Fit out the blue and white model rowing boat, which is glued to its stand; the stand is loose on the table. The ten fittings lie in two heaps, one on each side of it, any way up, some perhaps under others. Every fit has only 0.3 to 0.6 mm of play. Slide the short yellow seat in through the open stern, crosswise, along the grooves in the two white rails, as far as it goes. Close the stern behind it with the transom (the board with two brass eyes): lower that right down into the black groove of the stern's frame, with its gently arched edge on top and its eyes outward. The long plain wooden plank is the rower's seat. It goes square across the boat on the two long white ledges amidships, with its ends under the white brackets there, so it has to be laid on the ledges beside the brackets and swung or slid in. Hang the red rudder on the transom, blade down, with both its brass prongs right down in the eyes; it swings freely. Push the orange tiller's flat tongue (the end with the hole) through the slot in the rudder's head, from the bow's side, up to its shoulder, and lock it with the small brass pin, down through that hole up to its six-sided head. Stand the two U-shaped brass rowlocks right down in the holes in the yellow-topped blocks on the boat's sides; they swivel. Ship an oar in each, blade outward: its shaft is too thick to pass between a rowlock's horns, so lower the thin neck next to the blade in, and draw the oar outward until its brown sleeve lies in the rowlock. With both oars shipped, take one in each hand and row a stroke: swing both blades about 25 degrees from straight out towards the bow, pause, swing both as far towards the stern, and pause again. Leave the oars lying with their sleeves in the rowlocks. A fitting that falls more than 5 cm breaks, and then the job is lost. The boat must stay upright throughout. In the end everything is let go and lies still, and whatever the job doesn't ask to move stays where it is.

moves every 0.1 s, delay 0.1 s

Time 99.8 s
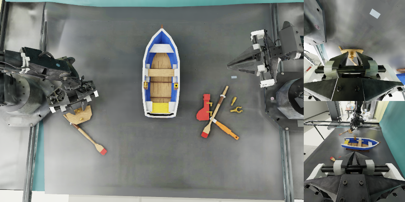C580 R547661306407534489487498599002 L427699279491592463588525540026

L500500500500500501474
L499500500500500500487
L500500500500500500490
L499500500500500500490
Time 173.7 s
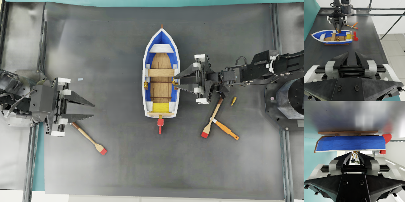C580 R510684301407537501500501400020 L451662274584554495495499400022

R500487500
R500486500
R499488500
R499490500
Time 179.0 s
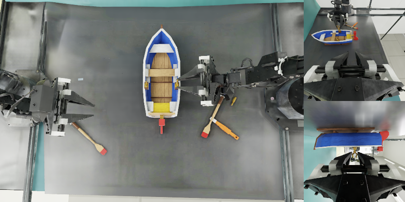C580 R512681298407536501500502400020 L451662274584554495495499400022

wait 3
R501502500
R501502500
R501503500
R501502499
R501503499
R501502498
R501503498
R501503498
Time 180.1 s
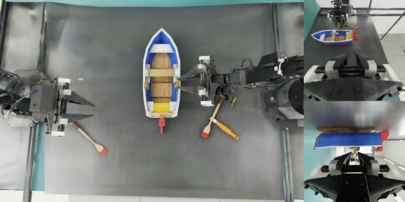C580 R513681298407536501500502400020 L451662274584554495495499400022

R501502499
R501502499
R501502500
R501502500
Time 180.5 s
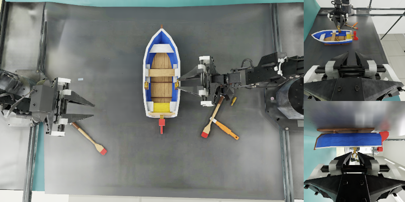C580 R513681298407536501500502400020 L451662274584554495495499400022

hold
R500501501
hold
R499500500
hold
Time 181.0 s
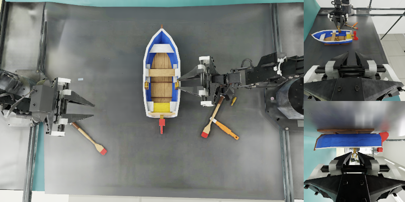C580 R513681298407536501500502400020 L451662274584554495495499400022

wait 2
R499500499
hold
R499500498
R500500499
hold
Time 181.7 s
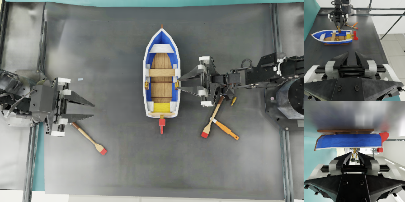C580 R513682298407537501499501400020 L451662274584554495495499400022

R499500500
R499501500
R499502500
R499503500
R499503500
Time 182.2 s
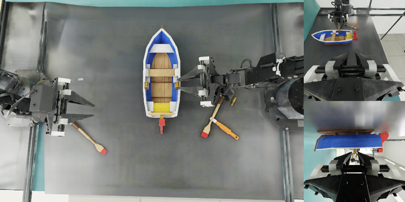C580 R513682298407537501499501400020 L451662274584554495495499400022

R500504500
R500503500
R500504500
R500502500
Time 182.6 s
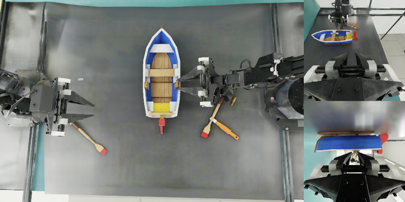C580 R513684298407537501500501400020 L451662274584554495495499400022

R500502500
hold
hold
hold
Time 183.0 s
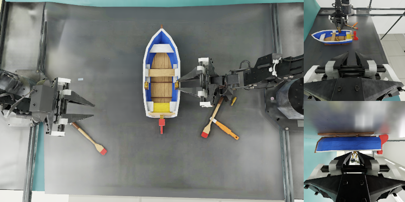C580 R513684298407537501500501400020 L451662274584554495495499400022

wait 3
R500500500500500500514
R500500500500500500509
R500500500500500500507
hold
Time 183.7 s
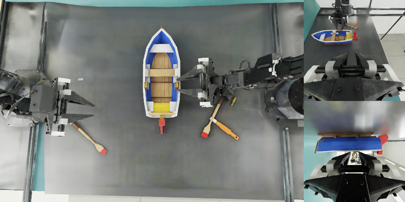C580 R513685298407537501500501400029 L451662274584554495495499400022

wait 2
R502496501
R503494500
R508489500
R511486501
R515484498498498500500
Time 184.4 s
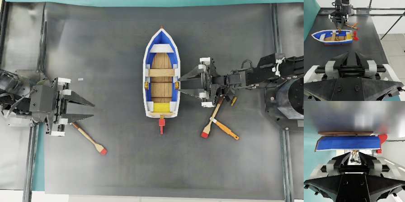C580 R514683298407537500500502400028 L451662274584554495495499400022

R518485496495495500500
R516490491492492498500
R513496488491489497500
R511500484491487496506
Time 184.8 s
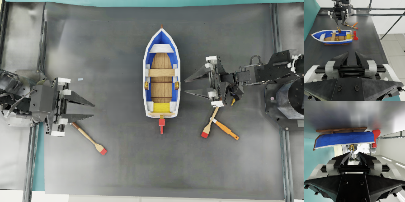C580 R519678295408537491508494400028 L451662274584554495495499400022

R510501483491486495506
R509501482492485494500
R506499484492484493500
R505499484494483492500
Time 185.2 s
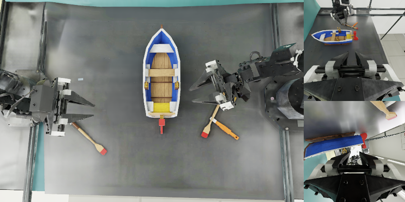C580 R524680288415542470524480405034 L451662274584554495495499400022

R505499484495483491500
R505501484498482490500
R505501485499482489500
R504502487502482489500
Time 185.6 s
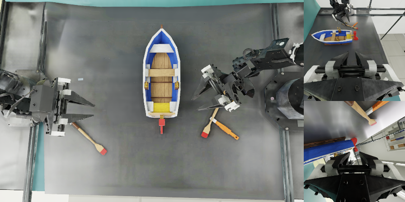C580 R527680281429549450540470414034 L451662274584554495495499400022

R504502487504482488500
R504502486506482489500
R504502485507481489500
R503501487509482490500
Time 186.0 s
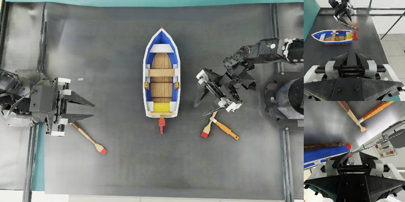C580 R530682276450561438553465423034 L451662274584554495495499400022

R503501488511483490500
R503501488513484491500
R502501488514484491500
R501502489515485492500
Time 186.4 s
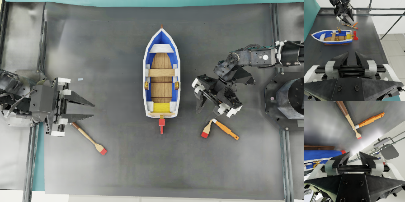C580 R532683271473574439564467431034 L451662274584554495495499400022

R501501490515485493500
R501501490516486495500
R501501490517486495500
R500501490519487497500
